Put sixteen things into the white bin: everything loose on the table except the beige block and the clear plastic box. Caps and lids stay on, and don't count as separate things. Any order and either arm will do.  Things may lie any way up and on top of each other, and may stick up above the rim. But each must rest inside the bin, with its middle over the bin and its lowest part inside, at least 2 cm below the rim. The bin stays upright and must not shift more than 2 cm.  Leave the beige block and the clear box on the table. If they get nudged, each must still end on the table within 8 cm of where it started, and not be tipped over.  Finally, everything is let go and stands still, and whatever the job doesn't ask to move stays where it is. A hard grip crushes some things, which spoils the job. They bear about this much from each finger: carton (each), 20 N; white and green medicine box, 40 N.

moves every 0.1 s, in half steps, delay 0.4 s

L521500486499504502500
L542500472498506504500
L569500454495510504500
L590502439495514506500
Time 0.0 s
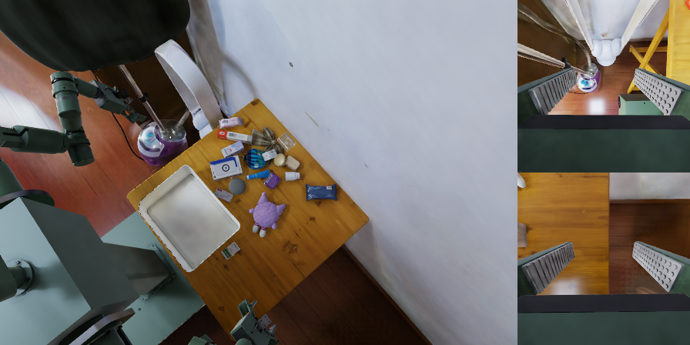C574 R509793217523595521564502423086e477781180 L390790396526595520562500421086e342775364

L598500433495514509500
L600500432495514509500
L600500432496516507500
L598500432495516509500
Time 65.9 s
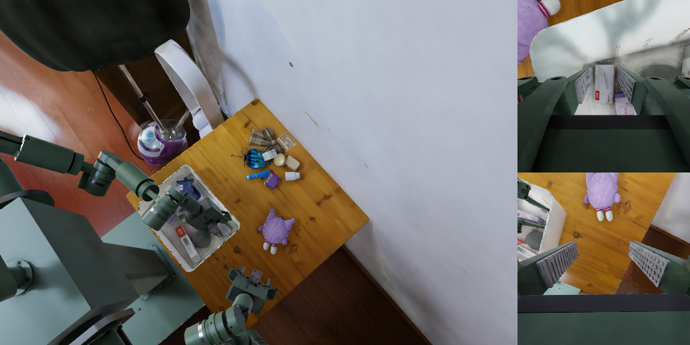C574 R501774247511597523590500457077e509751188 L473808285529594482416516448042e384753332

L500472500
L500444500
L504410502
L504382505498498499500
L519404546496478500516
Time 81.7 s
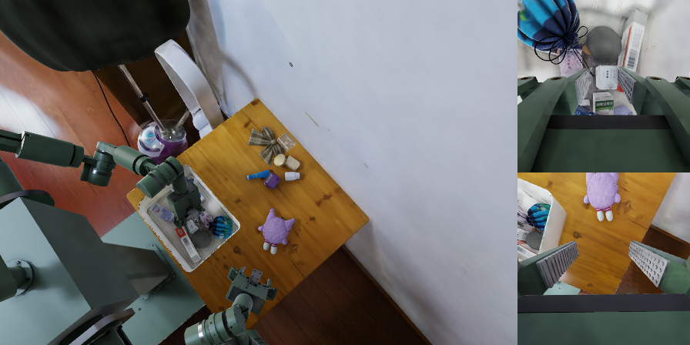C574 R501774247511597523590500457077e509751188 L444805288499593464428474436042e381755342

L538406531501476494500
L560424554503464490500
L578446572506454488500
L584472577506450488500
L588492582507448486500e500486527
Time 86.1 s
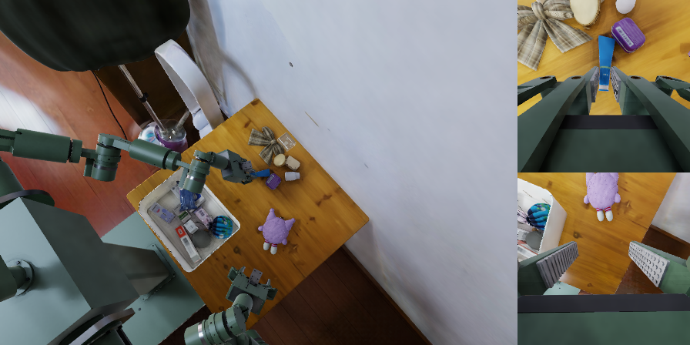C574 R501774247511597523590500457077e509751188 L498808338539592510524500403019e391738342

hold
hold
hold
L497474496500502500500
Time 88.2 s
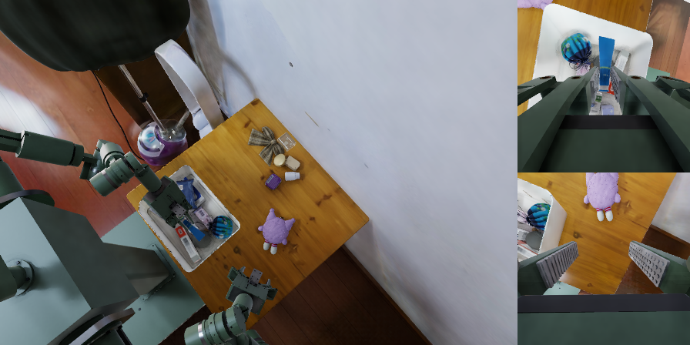C574 R501774247511597523590500457077e509751188 L442783285520592466436485424019e380756342

L492540494
L496532498
L498516499499500502515
L500504500500500500515e493512469
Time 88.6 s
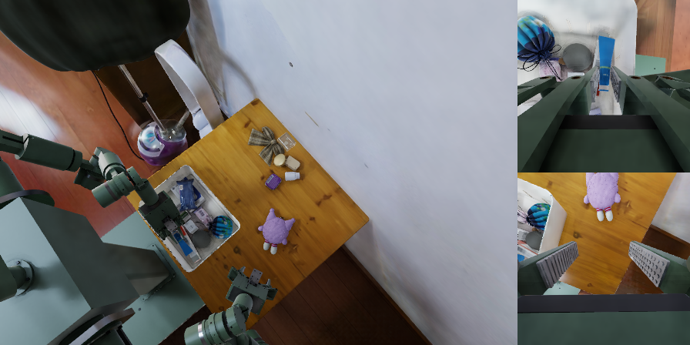C574 R501774247511597523590500457077e509751188 L434796277513592462427483434019e374764339

L500500500500500500512e495510470
L498498495
hold
hold
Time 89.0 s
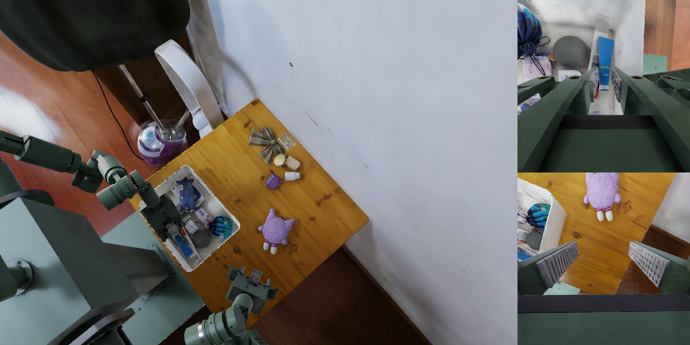C574 R501774247511597523590500457077e509751188 L433802277513592462426484434029e371768337

hold
hold
hold
hold
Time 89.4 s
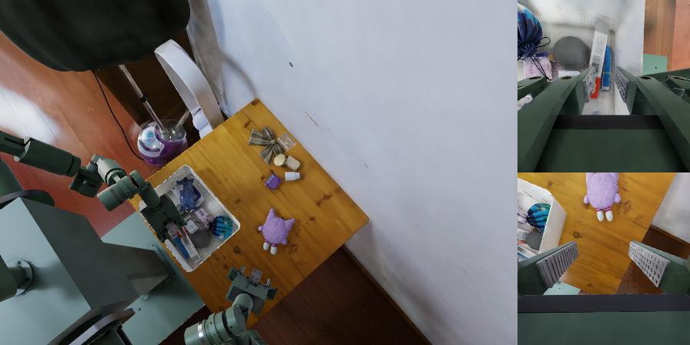C574 R501774247511597523590500457077e509751188 L433802276512592462427483434031e371769335

R510506525504498497500 L495478513501496498500
R520512549506496497500 L492458529503492499500
R532520577510494494500 L481452567504478500500
R541526604515494492500e480522512 L469450599505464498500e486512506
R543528608517494493500e478524516 L465462610507460499500e481516506
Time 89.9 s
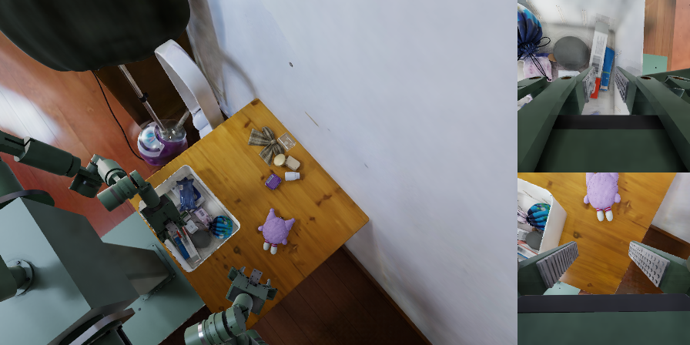C574 R502775248511596524590500457077e509751188 L433800277513592462427483434031e370769335

R541530611516492495500 L464470612507460499500
R544530611514492494500 L464472617507460499500
R544530611515492492500 L464474617508458502500
R544530611517494493505 L464474617508458502500
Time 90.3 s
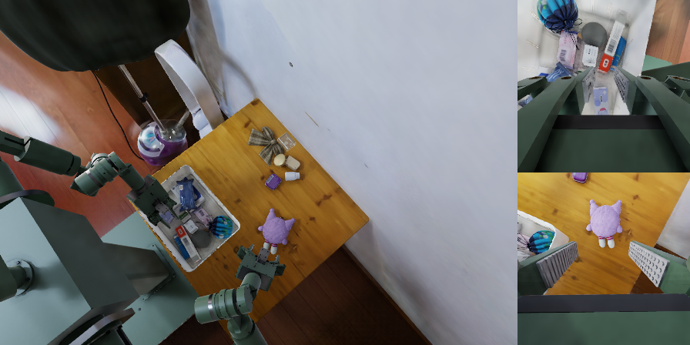C574 R511780271515592537592500462077e507754190 L426790297521593471446487417031e369769337

R544530611516494495505 L464472618506458501500
R544530611516492495505 L464472618508458502500
R544528611516492495500e504480522 L464472617508458502500e500478556
R542528610516492495500e509472527 L463472616505460503500e496476565
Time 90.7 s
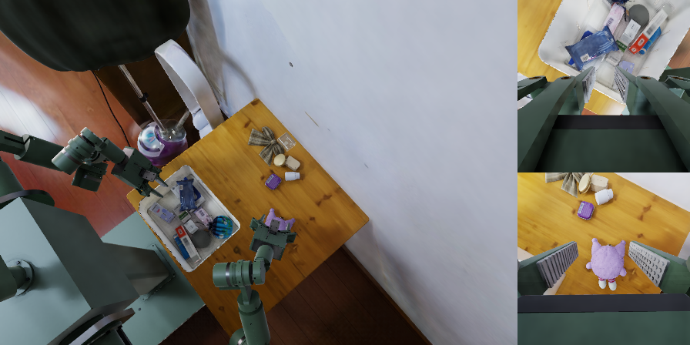C574 R521786297517585550595500467078e505755193 L418784324527595485475492403031e368769343

R547526605516494495500 L463474616506460505500
R532522577513496497500 L474480586505468503500
R523514552508496497500 L483486559504480502500
R514506525 L492492529502490501500
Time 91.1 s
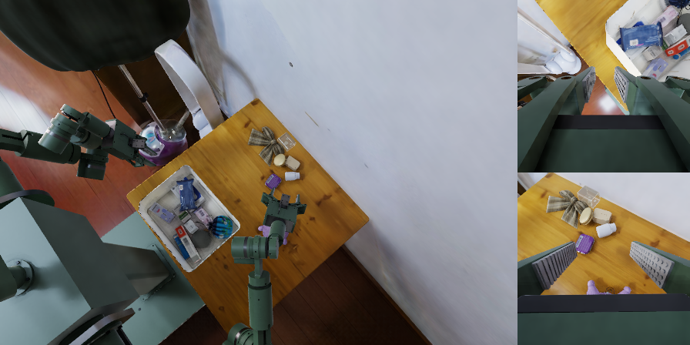C574 R531792323517577562596500474080e504752199 L409778350528596499508497400031e367766352

R506500501 L499498506
hold
hold
hold
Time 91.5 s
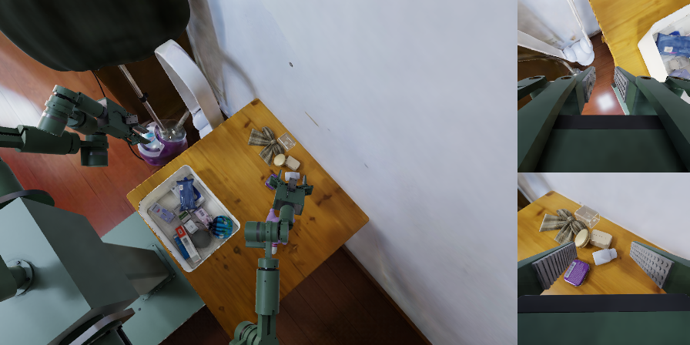C574 R535795335516572568597501476080e506745203 L405775364525597506524500403031e367763360

R502524505
R503546513
R503556515
R505558516
R504544513
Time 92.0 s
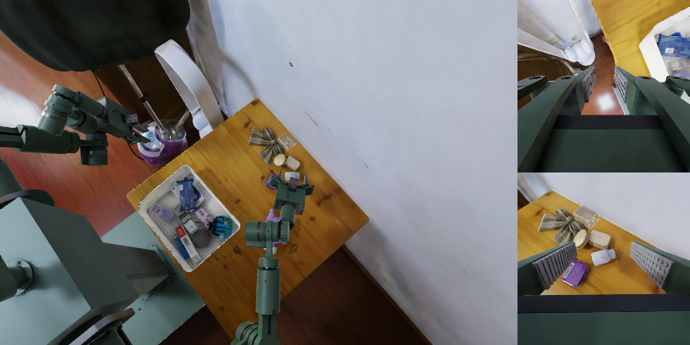C574 R536796336516572568597500476080e507744204 L405775364525597507525500403031e366762360

R503528508
R501512503498500499495
R500502500498500499495
R499500502500500500495
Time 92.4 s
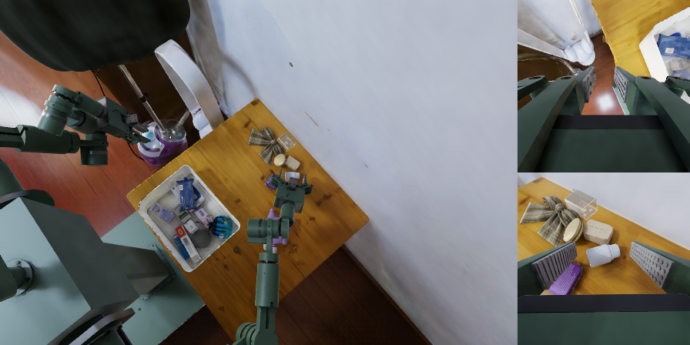C574 R537808339516572568597501476080e506744206 L405775364525597507525500403031e366762360

R500500500500502500490
R500500500500500500490
R500500500500500500490
R500500500500500500490
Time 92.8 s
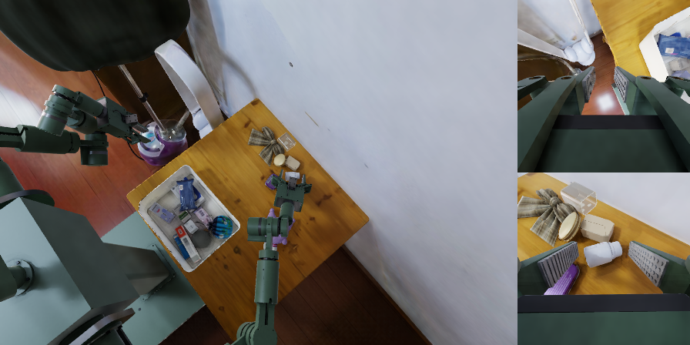C574 R537810340516572567597500476076e505743208 L405775364525597507525500403031e366762360

R500500500500500500490
R502500501500500500490
R500500500500500500490
R500500500500500500495
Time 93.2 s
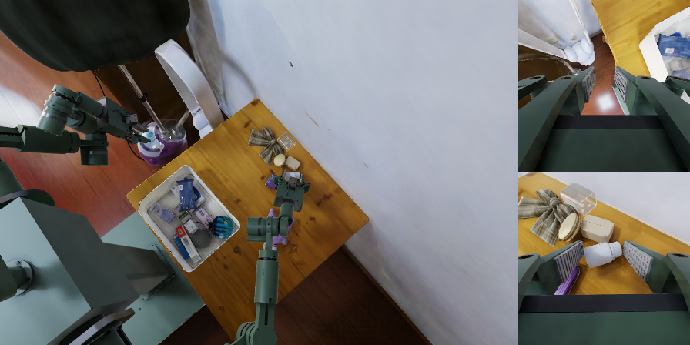C574 R537810340516572567597500476060e505743208 L405775364525597507525500403031e366762360

R500500500500500500495
R500486500500500500495
R500474500500500500505
R500462500
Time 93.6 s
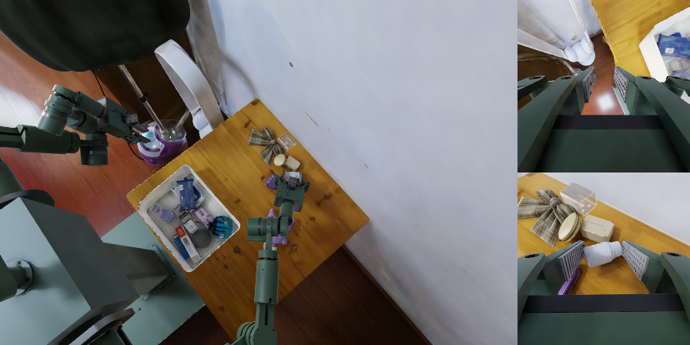C574 R537810340516572567597500476059e505742208 L405775364525597507525500403031e366762360

R500454500
R502462501
R501472503
R502484501
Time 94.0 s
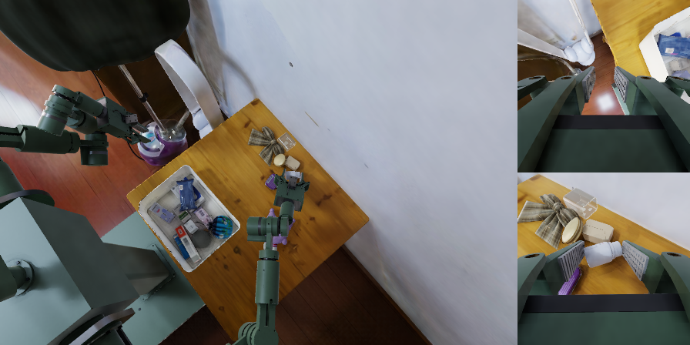C574 R537806340516572567597500476059e506741207 L405775364525597507525500403031e366762360

R500496500
hold
hold
hold
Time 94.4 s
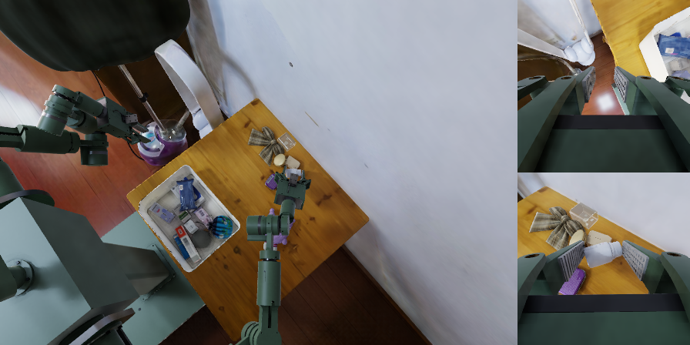C574 R537799340517572567597500476059e508738207 L405775364525597507525500403031e366762360

R489476494
R478454491497498501500
R439454475494490499500
R401460460491484500500
R391470455491482500500
R384478454489482499500e493526492
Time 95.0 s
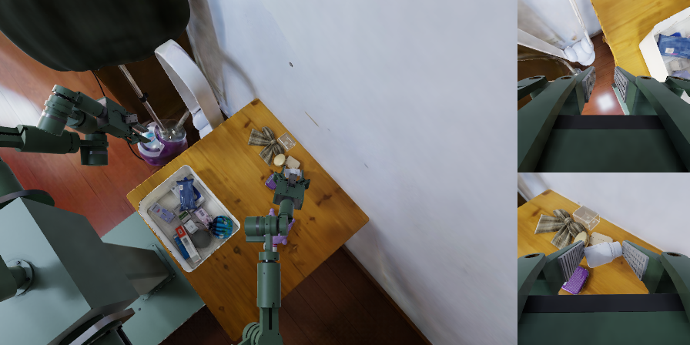C574 R534794339516573566597500477059e509737205 L405775364525597507525500403031e366762360

R383482451489482499500e485534503
R379480455491482500500
R383482453489484499500
R383482453488482498500e475520527
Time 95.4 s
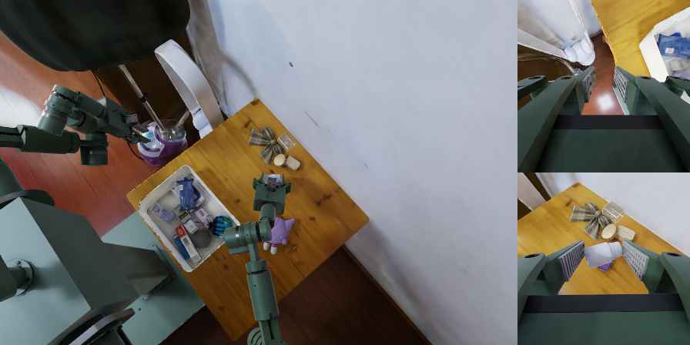C574 R510788328508579561599498490059e511736202 L405775364525597507525500403031e366762360

R383480453488482496500e465530538
R377480455492482498500
R382494455490482497500
R384506454488482496500e447530547
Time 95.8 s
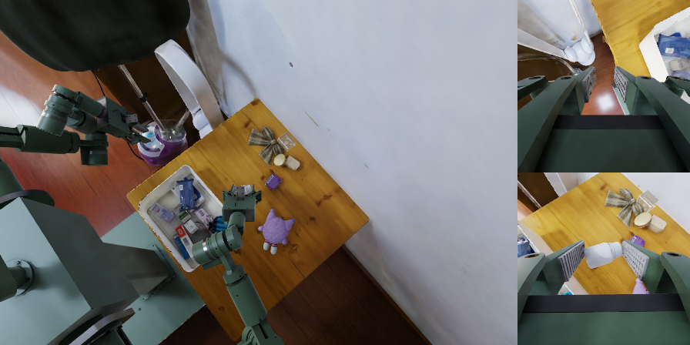C574 R484784317501584554600496503059e508740205 L405775364525597507525500403031e366762360

R417542468494488499500e443562518
R447578484497492501500
R479574489
R496556495
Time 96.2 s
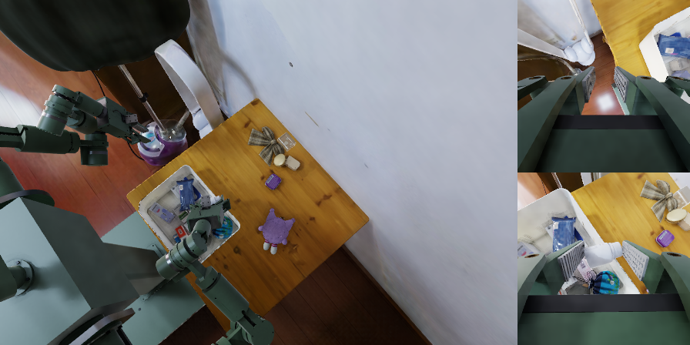C574 R461782307497588548599495515059e502743212 L405775364525597507525500403031e366762360

R499542497
R501534498
R500518500500500500515
R500502500500500500515
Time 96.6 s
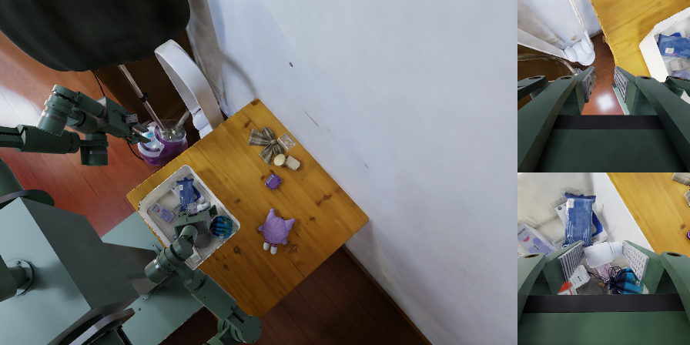C574 R452796304495589546598495520059e495754211 L405775364525597507525500403031e366762360

R500498500500500500512
hold
hold
hold
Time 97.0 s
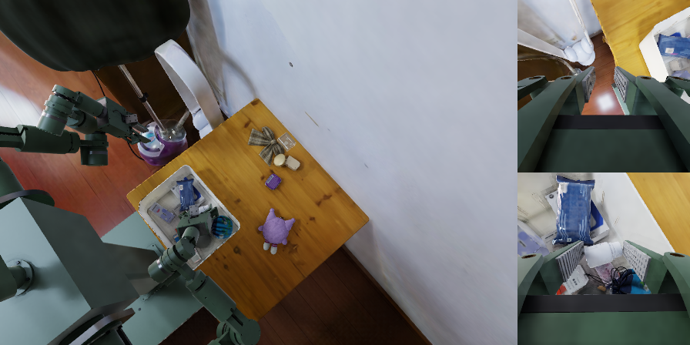C574 R452801304495589546598495520065e494757209 L405775364525597507525500403031e366762360

R502478501
R505456503
R531436514500512500500
R557424525500522500500
R580448537502530501500
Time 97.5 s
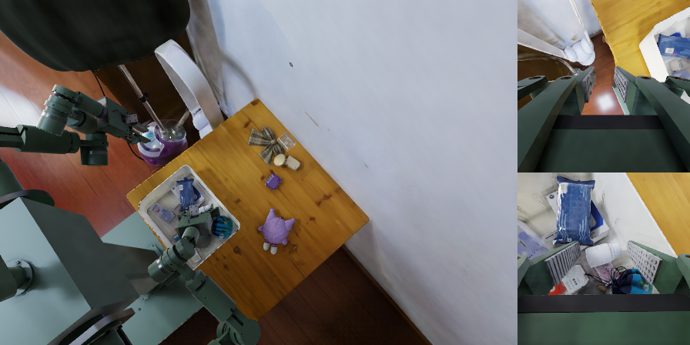C574 R452800304495589545598495520071e494756209 L405775364525597507525500403031e366762360

R600476542503538504500e485502517
R604488543501540503496e475510518
R600494542501540503500
R604494543501540503494
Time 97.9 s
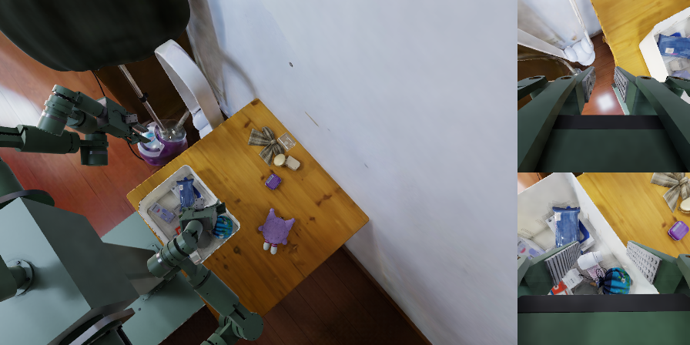C574 R462787308501589546600495508071e496749215 L405775364525597507525500403031e366762360

R606494543501540503500
R606496543502540501500e473488535
R607502542502540501500e464488540
R579538534501532503500
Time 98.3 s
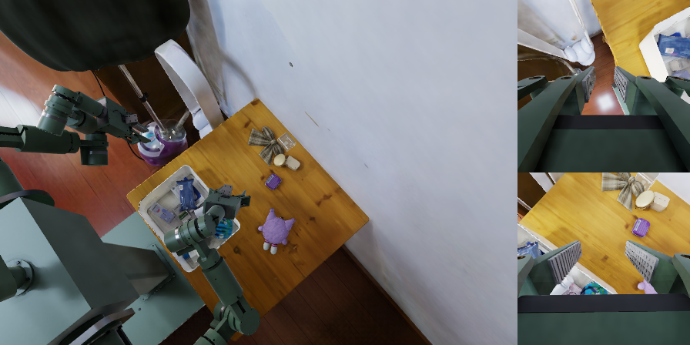C574 R485785318513589544597498476068e493747219 L405775364525597507525500403031e366762360

R563566526501524503500
R535564511499512502500
R509550500e475530501
R502526501e479524501
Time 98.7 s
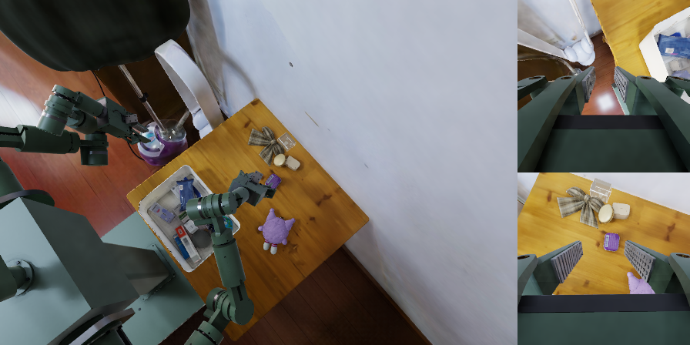C574 R508786327525588540585499448066e489744226 L405775364525597507525500403031e366762360

R496508500
hold
hold
hold
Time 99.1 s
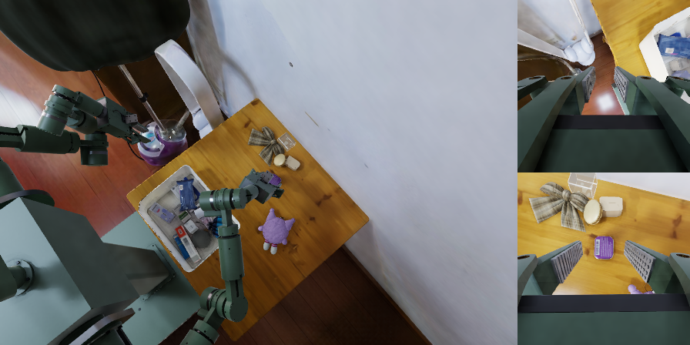C574 R515798330527589538581500441066e485746227 L405775364525597507525500403031e366762360

R503522504500504500500
R508544506500508500500
R508552506
R507556508
R505542507e479516501
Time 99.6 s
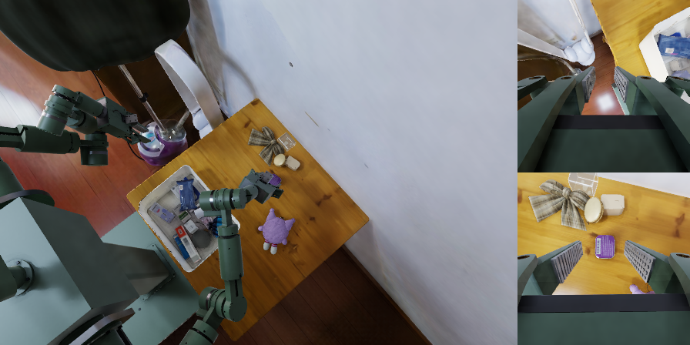C574 R515800330528588538580500440066e484748227 L405775364525597507525500403031e366762360

R503528504e480514503
R497516501500500500495
R498504499500500500495
R500500500500500500489
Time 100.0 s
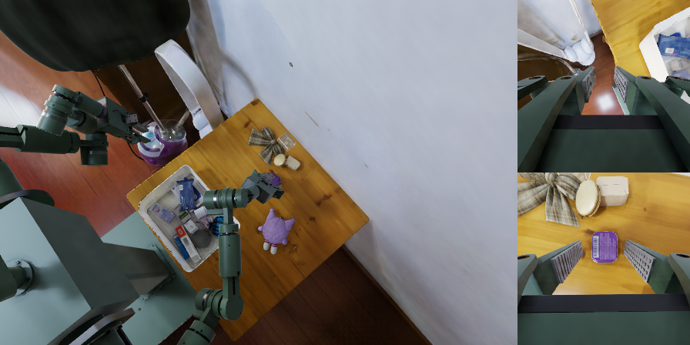C574 R517810332529588537579500438066e481750227 L405775364525597507525500403031e366762360

R500500500500500500489
R500500500500500500489
R500500500500500500489
R500500500500500500489
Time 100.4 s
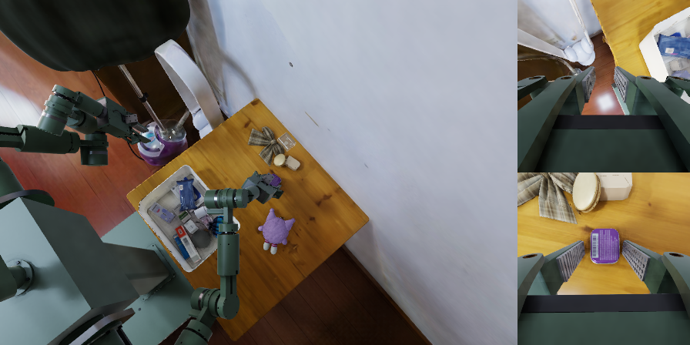C574 R517812332529588537579500439059e479751227 L405775364525597507525500403031e366762360

R500500500500500500489
R500500500500500500495
R500500500500500500495
R500486500500500500495
